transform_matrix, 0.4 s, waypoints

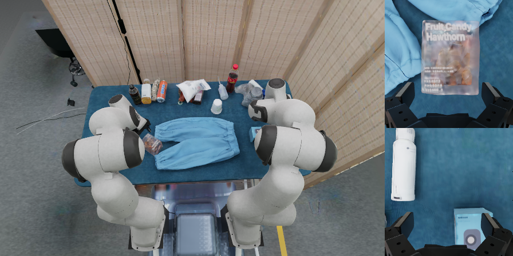R 508 -444 148, 1 -23 -97, -100 3 -1, 85. L 427 286 97, -15 -22 -96, -83 55 0, 85. Camera -102 9 1216, 46 0 -89, -2 -100 -1
right matrix: -0.035 -0.999 0.007 0.508 -0.973 0.032 -0.227 -0.444 0.226 -0.015 -0.974 0.148; gripper: 0.085
left matrix: -0.533 -0.833 -0.148 0.427 -0.804 0.553 -0.218 0.286 0.264 0.002 -0.965 0.097; gripper: 0.085

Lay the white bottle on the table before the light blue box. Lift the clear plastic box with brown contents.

right matrix: -0.058 -0.998 -0.001 0.600 -0.998 0.058 -0.022 -0.536 0.022 -0.001 -1.000 0.129
left matrix: -0.533 -0.834 -0.143 0.423 -0.804 0.552 -0.221 0.283 0.263 -0.003 -0.965 0.097
